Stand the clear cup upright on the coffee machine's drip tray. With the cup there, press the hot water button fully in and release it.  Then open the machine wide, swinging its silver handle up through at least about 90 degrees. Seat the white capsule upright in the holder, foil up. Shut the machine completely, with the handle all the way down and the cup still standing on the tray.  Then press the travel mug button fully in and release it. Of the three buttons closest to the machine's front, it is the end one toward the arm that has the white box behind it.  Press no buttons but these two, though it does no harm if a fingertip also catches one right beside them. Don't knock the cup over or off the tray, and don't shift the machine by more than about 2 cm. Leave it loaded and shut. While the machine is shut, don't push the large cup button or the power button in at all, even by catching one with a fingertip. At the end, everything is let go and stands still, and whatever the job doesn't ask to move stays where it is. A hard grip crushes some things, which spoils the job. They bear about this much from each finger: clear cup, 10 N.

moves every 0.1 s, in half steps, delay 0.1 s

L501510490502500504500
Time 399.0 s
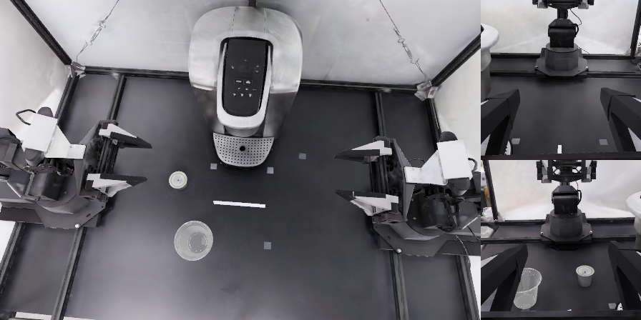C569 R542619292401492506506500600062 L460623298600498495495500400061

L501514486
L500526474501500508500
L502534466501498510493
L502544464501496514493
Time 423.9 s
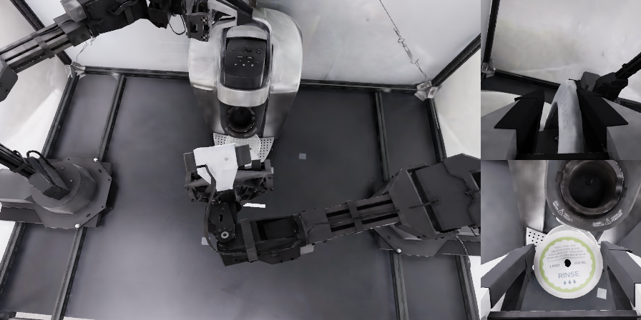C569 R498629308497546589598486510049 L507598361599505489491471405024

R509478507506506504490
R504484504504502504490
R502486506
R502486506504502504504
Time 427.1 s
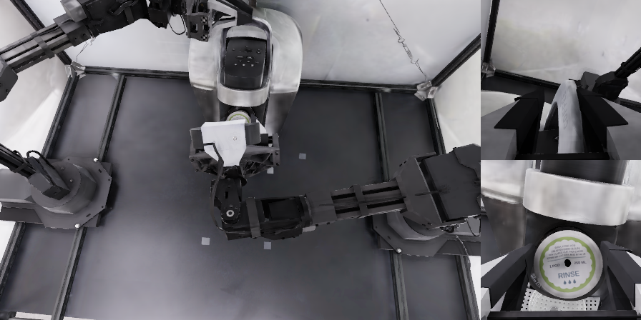C569 R501619320499529596599486505049 L507598361599505489491471405024

R500506504
R501508510
R501512512500500500504
R503512516
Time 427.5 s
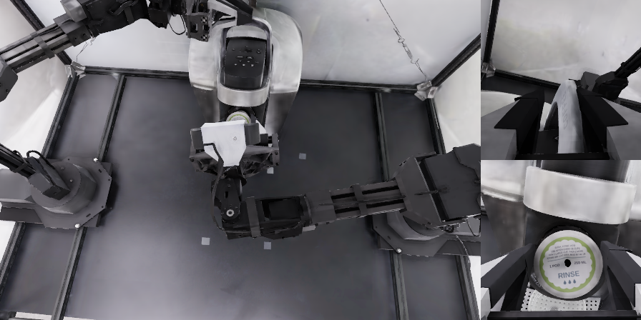C569 R501621320499529596599486505049 L507598361599505489491471405024

R501514516494500500490
R501514518488502503490
R503516520480502503490
R503518520474500504504
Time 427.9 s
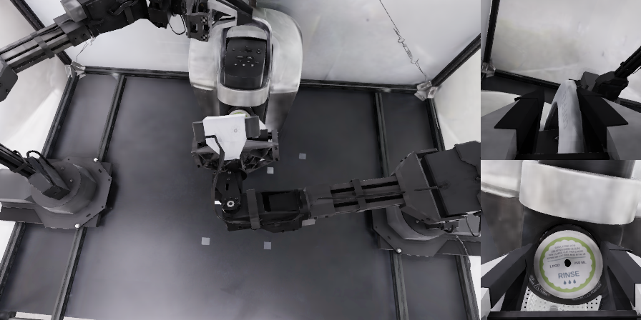C569 R501624323500535594599487505049 L507598361599505489491471405024

R501516520474500504500
R499516518476500504490
R499514514480500503490
R497508510484500505490
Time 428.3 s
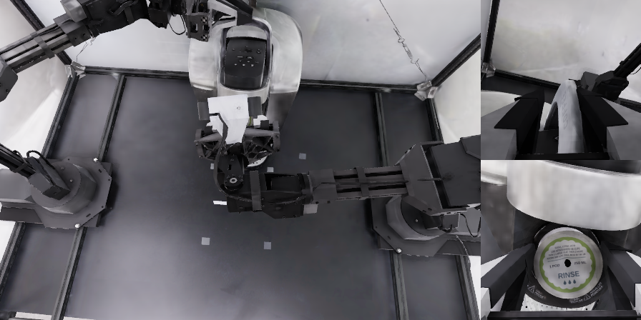C569 R502628327500548588599488506049 L507598361599505489491471405024

R496502502490500503504
R496498498
R496496498498500502490
R496496500
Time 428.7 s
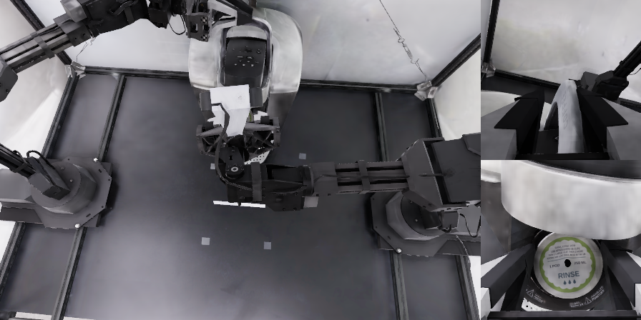C569 R502629327500551586599489507049 L507598361599505489491471405024

R496496498
R496496498500498502504
R498496500
R498498500500500500490
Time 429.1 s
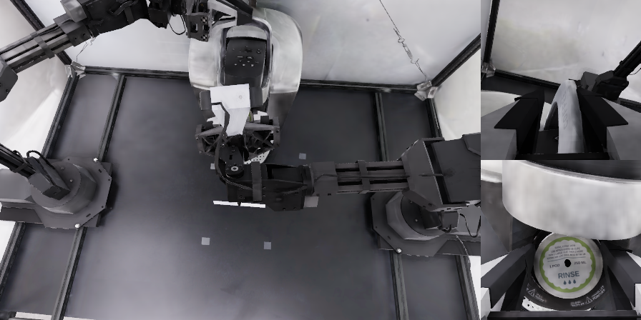C569 R502629327500552585599490507049 L507598361599505489491471405024

hold
hold
hold
R500502500500500500504
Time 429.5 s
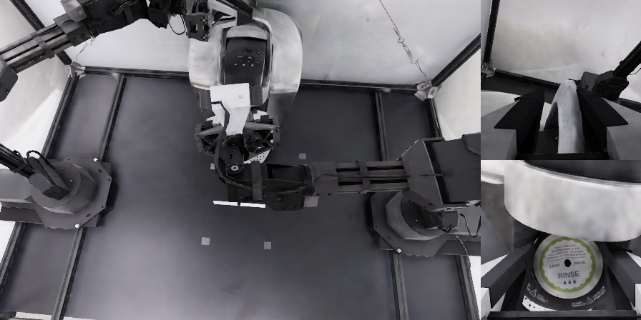C569 R502628327499552585599490507049 L507598361599505489491471405024

R500502500500500500514
R500502500500500500511
R500502500500500500507
hold
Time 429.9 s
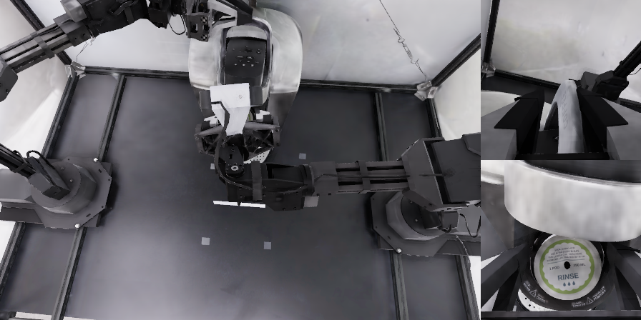C569 R502628327499552585599490507059 L507598361599505489491471405024

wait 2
R499490486
R500480472
R499468456
R496464446
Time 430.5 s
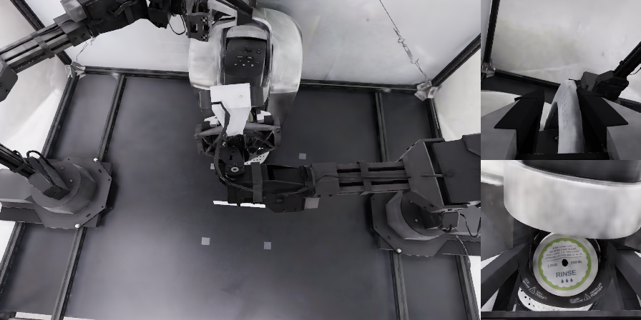C569 R502626325500552585599490506059 L507598361599505489491471405024

R504464448498492500500 L500498496504500500500
R511468453496488500500 L499498492510500499500
R528472466492476503500 L498492476524500498500
R546478475488466503500 L497490462532500496500
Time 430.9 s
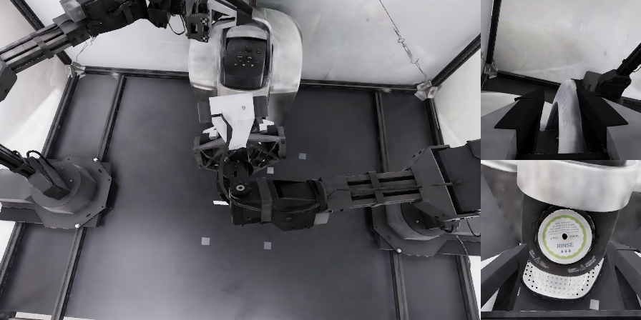C569 R503621317495553585599490511059 L507598361599506490491475403024

R559484478484456501500 L498488442544502495500
R563488478482452501500 L499490430552504494500
R563488480482448501460 L501494424556504494500
R559492482482448499460 L500500418556504494500
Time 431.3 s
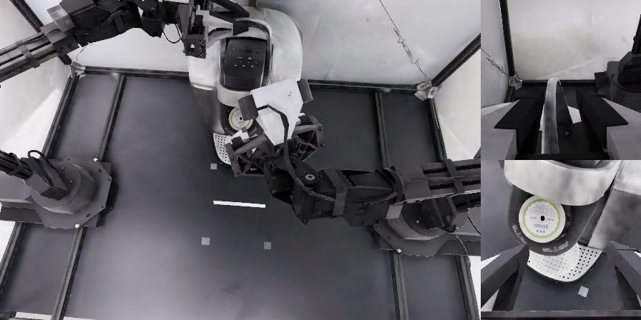C569 R514616313470561573591495541047 L505596353600506493493510401024

R548496499482450495460 L502508414554504496500
R539500515481452489474 L502514414554504496500
R528500530481454485488 L503526420554506496500
R522502535481454483500 L503530422554506496500
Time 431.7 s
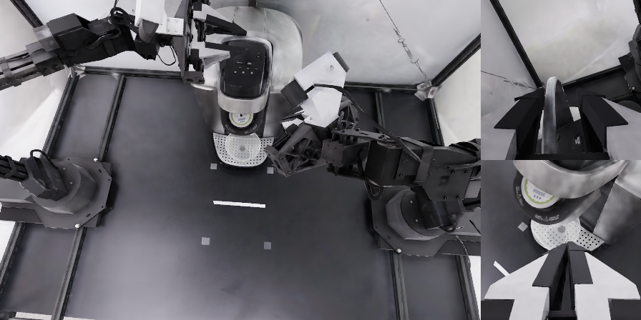C569 R522612315453570554573497568000 L504597341600505495493546412024

R518504535481454483500 L503540426552504496500
R514500535481454485500 L503546430550504499500
R504496532483462489500 L502554436550504499500
R496494530483468491500 L502558440550504499500
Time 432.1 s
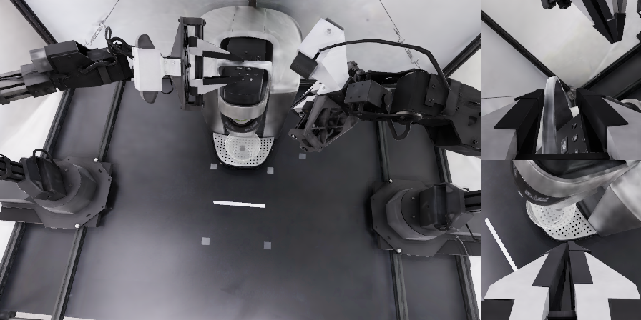C569 R526612322450580533551496586000 L503603331600504496494577436024

R476502526485476493500 L504566446548502499500
R458512527488484495500 L503568452548502499500
R447516524492490497500 L503574458548502499500
R447516522494494498500 L503576462546502499500
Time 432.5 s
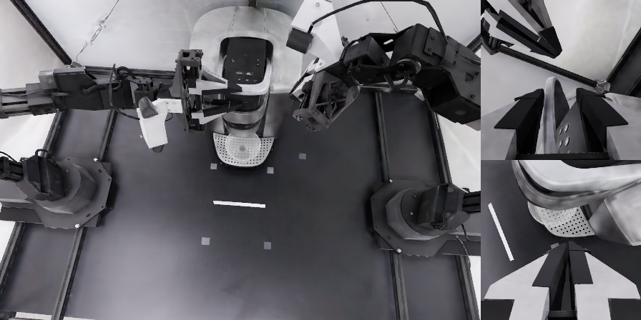C569 R523612327450583524541499591000 L502611324600502497497595469024

R447518520494498500500 L506582470546502499500
R447518520 L506586474546502501500
R447516522 L507582482540502501500
R447516522 L505576490532502502500
